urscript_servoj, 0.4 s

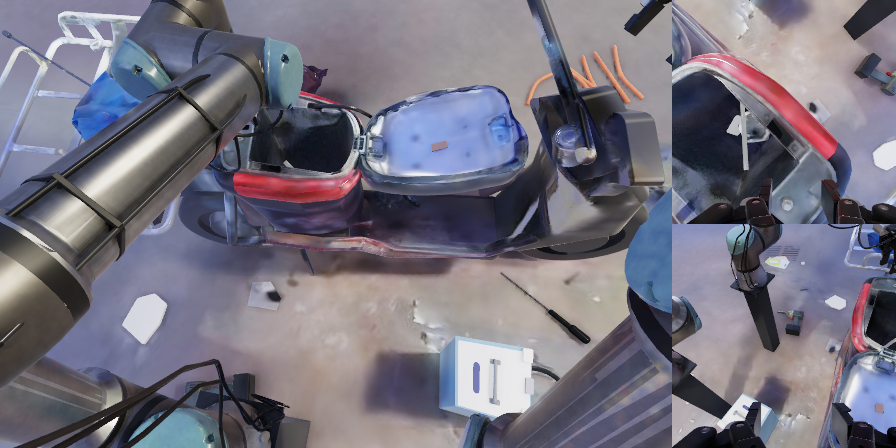R joints 70 -66 46 -38 -72 37, 538 -238 1036, -36 46 -81, 86 50 -10, 62. L joints 82 -81 102 -112 -86 -57, 553 351 796, 2 7 -100, -75 66 3, 44. Camera 93 28 1397, 41 16 -90, 17 -98 -9
servoj([1.2233, -1.1489, 0.7958, -0.6682, -1.2556, 0.6420]) # right
rq_move(75) # right
servoj([1.4361, -1.4093, 1.7784, -1.9548, -1.4974, -0.9884]) # left
rq_move(127) # left

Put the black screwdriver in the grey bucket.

servoj([1.5008, -1.6261, 1.7878, -1.7824, -1.5145, -0.9913]) # left
